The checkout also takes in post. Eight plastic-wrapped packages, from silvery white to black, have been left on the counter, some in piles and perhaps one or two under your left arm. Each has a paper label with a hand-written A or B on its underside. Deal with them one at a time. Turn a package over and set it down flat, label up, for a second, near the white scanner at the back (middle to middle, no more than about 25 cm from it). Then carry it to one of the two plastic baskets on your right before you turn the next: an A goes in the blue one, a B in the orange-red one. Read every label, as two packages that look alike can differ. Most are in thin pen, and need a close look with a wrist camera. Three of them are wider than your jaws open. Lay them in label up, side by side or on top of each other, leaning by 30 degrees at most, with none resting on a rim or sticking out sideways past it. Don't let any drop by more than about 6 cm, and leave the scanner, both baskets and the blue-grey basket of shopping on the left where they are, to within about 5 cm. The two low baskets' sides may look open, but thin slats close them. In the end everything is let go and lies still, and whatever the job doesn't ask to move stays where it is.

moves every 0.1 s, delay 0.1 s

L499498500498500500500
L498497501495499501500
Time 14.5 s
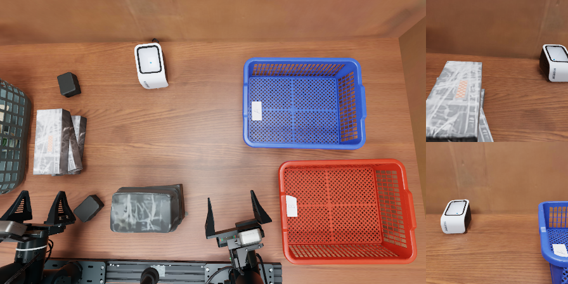C582 R505627235481501598598511518097 L390632235501509600600492499098

L495490505487499502500
L492476509482498503500
L486465521475498505500
L482465532470499506500
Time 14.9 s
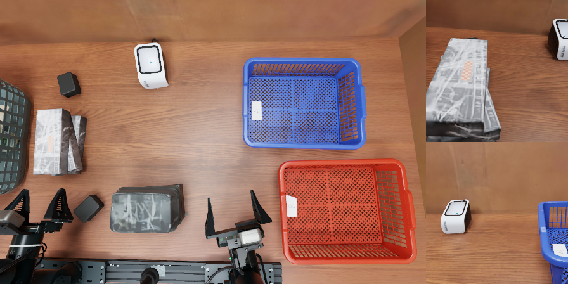C582 R505627235481501598598511518097 L388633237499531595600493503098

L476474546467501504500
L474481555466502503500
L475491555471503501500
L477495553478504500500
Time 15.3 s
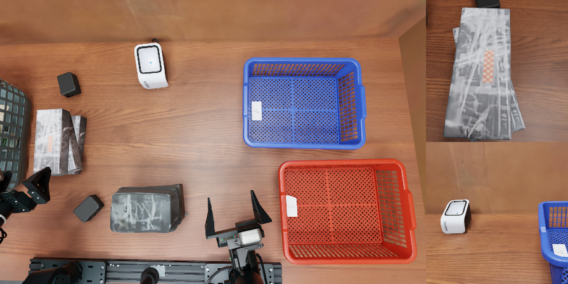C582 R505627235481501598598511518097 L380631250495572569600499508098

L483495537488503500500
L488492527495503500500
L495490514
L497489510502503500500
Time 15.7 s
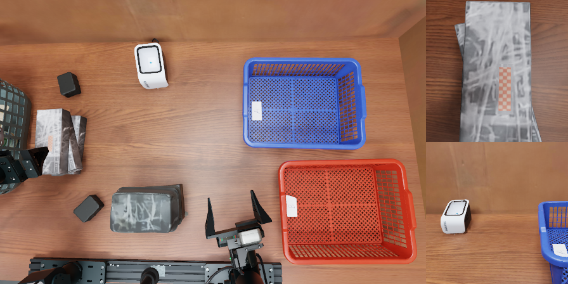C582 R505627235481501598598511518097 L375634261496584553600500507098

L499489507502502500500
L499489507503502500500
L499490507503502500500
L499490507503502500500
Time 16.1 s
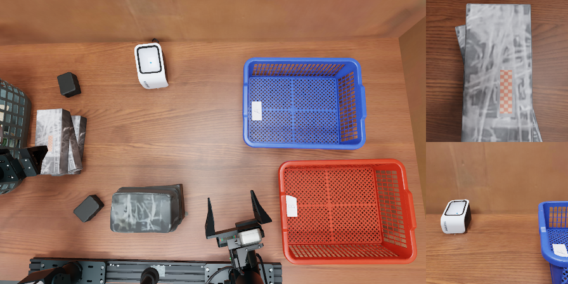C582 R505627235481501598598511518097 L375633261497585553600500506098

L499492505
L499495503
L500498501
hold
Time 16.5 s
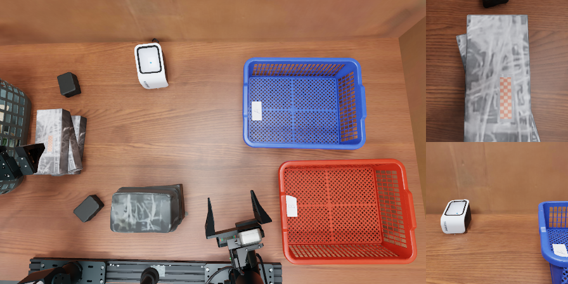C582 R505627235481501598598511518097 L375631263498583555600500505098

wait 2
L500506500
L500513499
L501528496
L502546491
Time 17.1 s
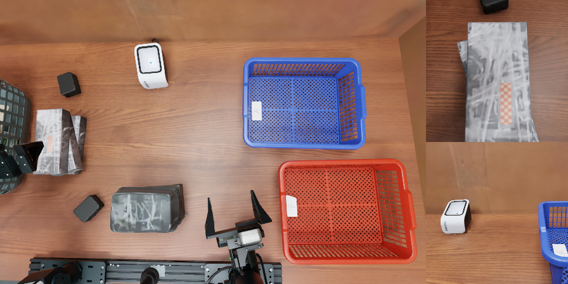C582 R505627235481501598598511518097 L375631264497582557600500505098

L503554487496500499500
L502552487496501499500
L502546489496501499500
L502541490496500500500
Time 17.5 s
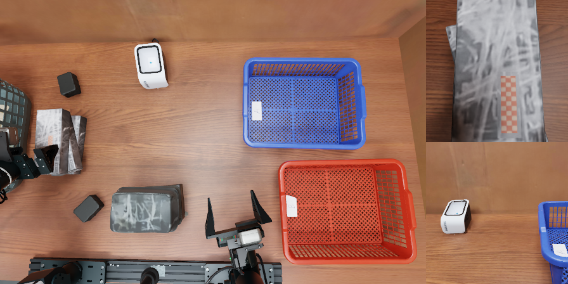C582 R505627235481501598598511518097 L375644263498582558600500504098

L502532491496500500500
L502525491496500500500
L502518491
L502514492
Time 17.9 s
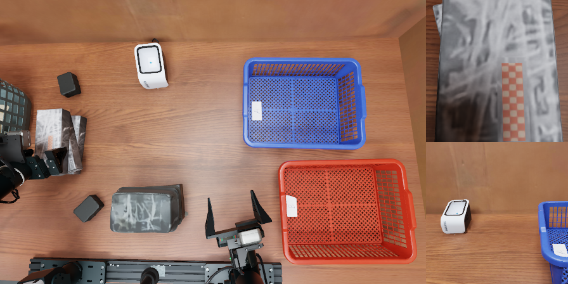C582 R505627235481501598598511518097 L375651263498582557600499504098

L502512492
L501512492
L501512492
L502512492
L501509494
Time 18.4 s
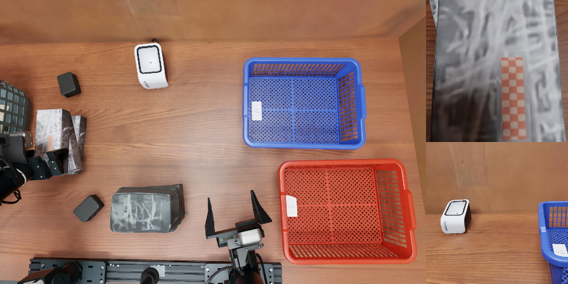C582 R505627235481501598598511518097 L375652262498583556600499504098

L500504497
hold
hold
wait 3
L500500500501500500460
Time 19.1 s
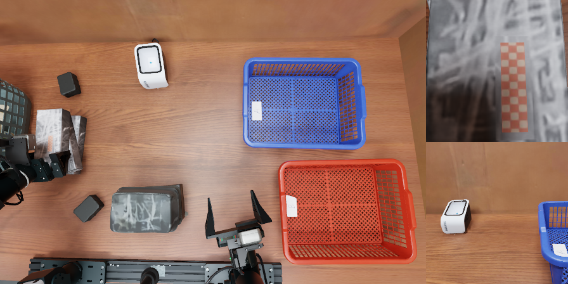C582 R505627235481501598598511518097 L375655261498584555600499504098

L500500500501500500460
L500500500500500500460
L500499499500500500460
L500499500500500500460
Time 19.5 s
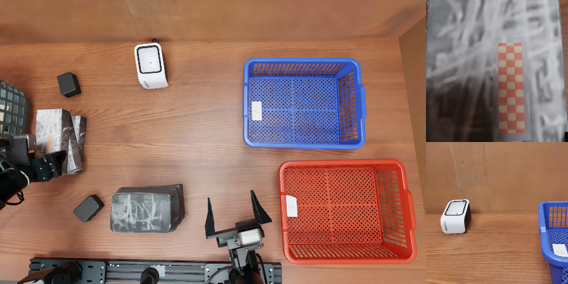C582 R505627235481501598598511518097 L375655261498583555600499504071

L500499500500500500460
R499500501499499501500 L500494500
R497501502498499502500 L500489500
R491502507495496507500 L502477501501500499490
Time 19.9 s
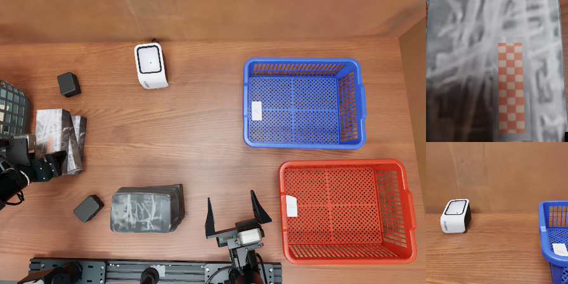C582 R505627235481502598598511518097 L376655261498584555600499504071

R487501511492494512500 L503465503503499498490
R479505516486490519500 L513461507509497492490
R472502519484486524500 L521458513515495487490
R466496522482483529500 L539459517520494476490
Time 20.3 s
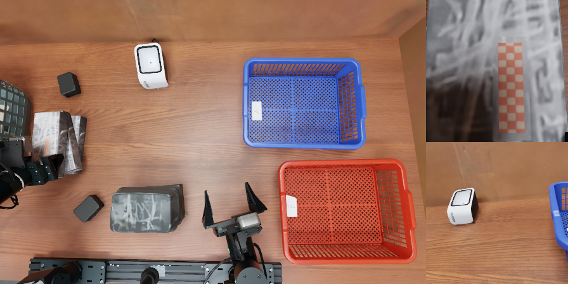C582 R502632240476510596595524521097 L376651258499585553600497506071

R462495524481482532500 L555463518523494467490
R459494524480481534500 L569474512520495457490
R457495524479480535500 L575482507516498450490
R457495524478480535500 L578484505511502446490
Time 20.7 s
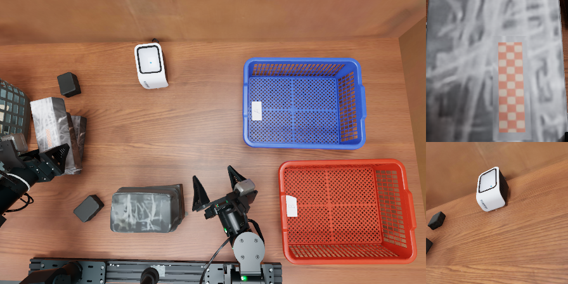C582 R493636249457521588579556526097 L391642264517566573594468507071

R457493524479479535500 L579485503507506444490
R457494523478479535500 L580489502500511443490
R457496522477479535500 L580497500493516444490
R457497521476479535500 L579505498486522447490
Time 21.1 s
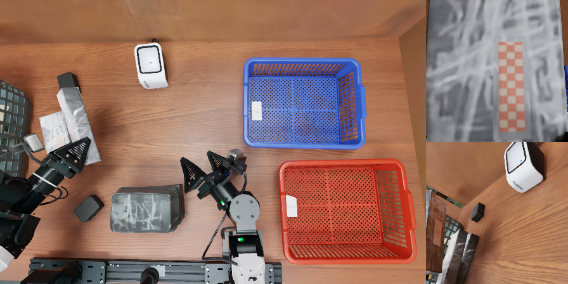C582 R482638259436519574550583523097 L415636268549536579565425493072

R459497521475479534500 L578506496483526450490
R463499517476480530500 L571508495481527457490
R467499514477482527500 L564507495481528463490
R475498508482486520500 L547499498485522473490
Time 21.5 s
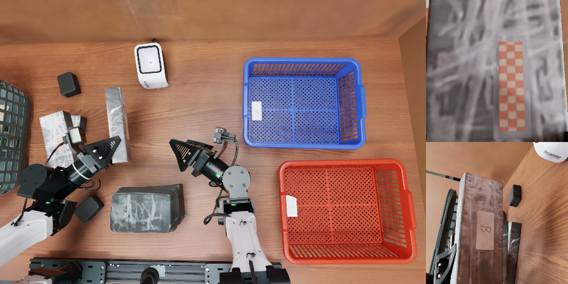C582 R471639268420507559517598511097 L437641268577513563522403493072

R482498505486489514500 L533493499489517481490
R489495502492493508500 L520490499494511488490
R492494501496495505500 L513488500498508493490
R494494501499496503500 L510489500500506496490
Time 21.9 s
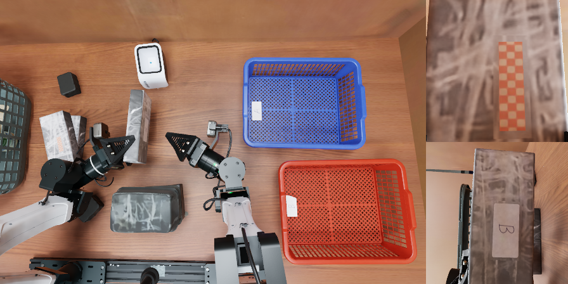C582 R467640270414503552502600499097 L445642268586506551504400504072

R494494501500496502500 L509489501502505497490
R495495502501497502500 L508489502503504497490
R495495502501497501500 L508489502503504498490
R496497501 L506492501502503498490
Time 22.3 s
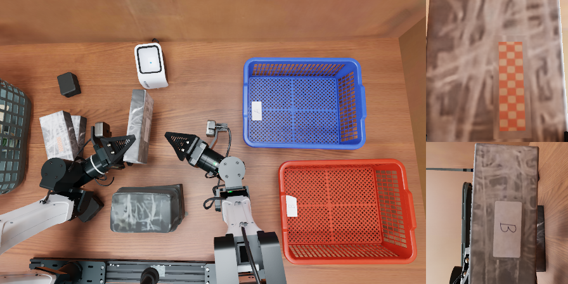C582 R467639270414501550501600498097 L446641268587504549502400505072

R497498500 L503496500
L502498500
L501500500
hold
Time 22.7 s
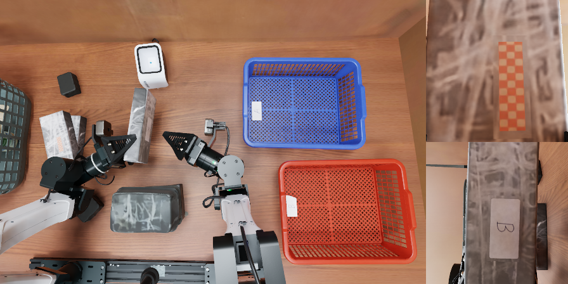C582 R466639270413501549500600498097 L448640268588502547500400504072

hold
hold
R495500503
R491500505
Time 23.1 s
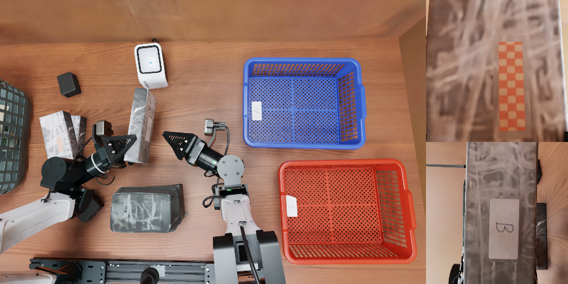C582 R466639270412501548500600498097 L448640268588502547500400504072

R480502510499501500500
R473505515497502500500
R469505519497503500500
R471504522497505500500
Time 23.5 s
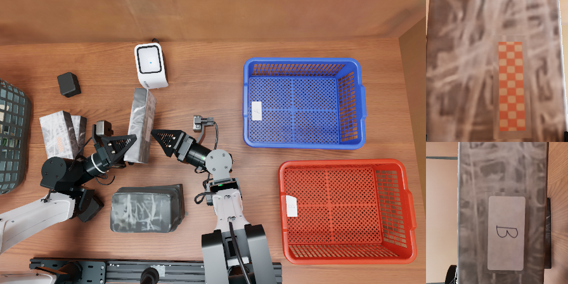C582 R457639272410501544500600497097 L448640268588502547500400504072

R475503522498506500500
R479502521499506500500
R486502518499506500500
R490503515499506500500
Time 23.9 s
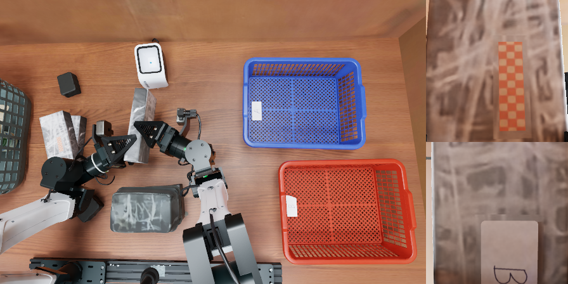C582 R447639277410502544500600496097 L448640268588502547500400504072

R496503512499505500500
R500504509499505499500
R503503507499504499460
R503502506500504500460
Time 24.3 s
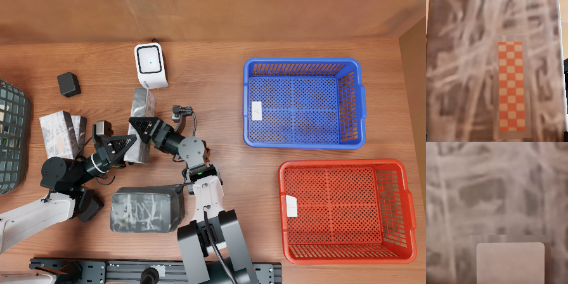C582 R445640279411503546500600494087 L448639268588502547500400503072

R503499505501503500460
R503499505501503500460
R502499505501503500460
R502499505501503500490
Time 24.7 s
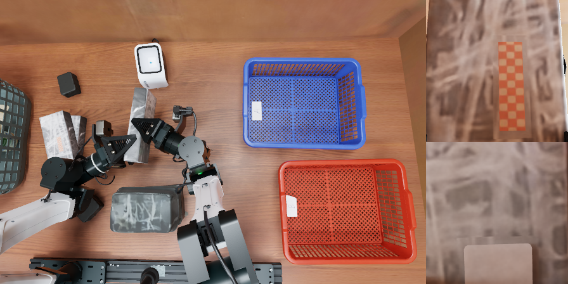C582 R445640279411503546501600494077 L448639268588501547500400503072

R502499505501503500490
R502499505501503500490
R502499504
R502499504
R502499504
R502499504
R502499504
R502499503
R502499503
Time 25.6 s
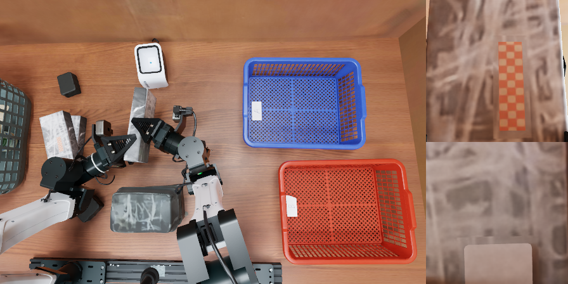C582 R445640279412503547501600494077 L448639268588502548500400502072

R502499503
R502499502
hold
L500500499499501500527
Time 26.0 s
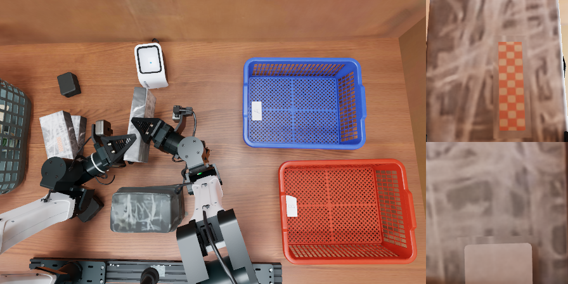C582 R444640279412503547501600495077 L448639268588502548501400502072

L500500499499501500527
L500500498500501500521
R497500493499495500490
R496501491499494500490
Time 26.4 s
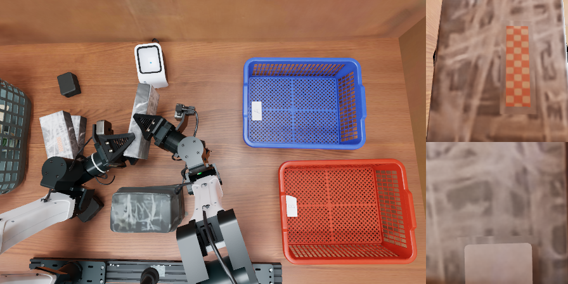C582 R446640282415503553501600495077 L448640268588502547500400504097

R496500491499494501490
R496500492499494500490 L494499497
R497501493499495500490 L488499493
R499501495500496498490 L476500486
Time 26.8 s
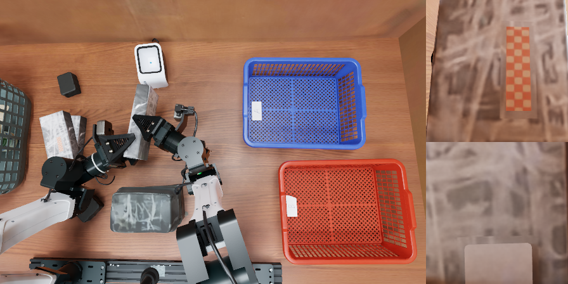C582 R445640281414503551501600495077 L448640267589502546500400504097

R501502497500497496490 L465499482502499502500
R505504500502497489490 L463494488505496507500
R508502502506497483490 L467491494508495512500
R512496503512494474490 L469493503513492523500
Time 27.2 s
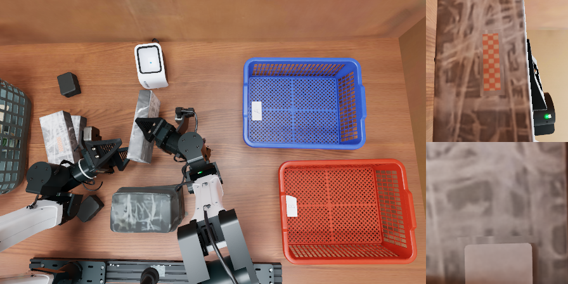C582 R446648280413516546509598483077 L438641265587506549503400507097

R514487505519491468490 L468495510518490532500
R516484508524487463490 L463495511523491542500
R517488512526485459490 L458493513526493549500
R520496515526484454490 L454494505527499554500
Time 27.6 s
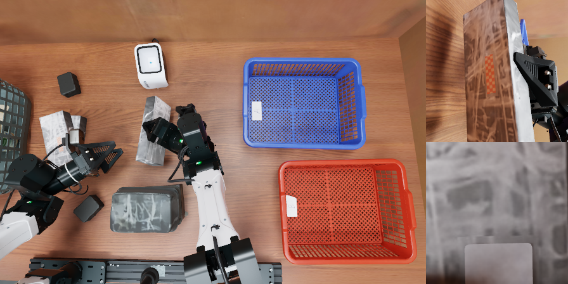C582 R451655278420549535544587479077 L428645263579531553532406508097

R522502517526484451490 L452497497525504556500
R523506518524484450490 L452501484520511557500
R521513515520484449490 L453502476516517557500
R521521513515485451490 L455501465512524554500
